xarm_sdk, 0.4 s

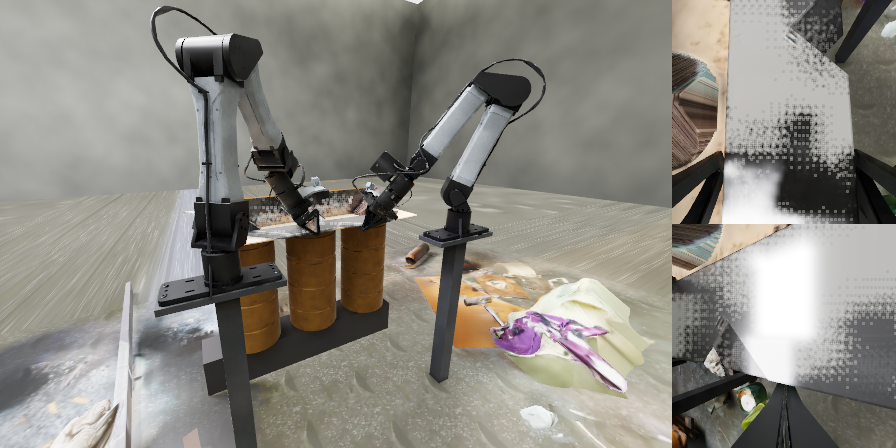R 174 -112 4, 39 47 -79, 1 -86 -51, 0. L 232 47 14, 7 -53 -84, -100 0 -8, 98. Camera -483 332 238, 85 -45 -28, -46 -89 -1
right.set_servo_cartesian([174.4, -112.1, 3.6, -147.2, -20.2, -11.7])
right.set_gripper_position(0)
left.set_servo_cartesian([231.7, 47.0, 14.1, -174.7, -32.1, -92.7])
left.set_gripper_position(850)

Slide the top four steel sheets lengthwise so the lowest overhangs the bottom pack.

left.set_servo_cartesian([230.2, 48.5, 13.2, -175.5, -31.7, -92.2])
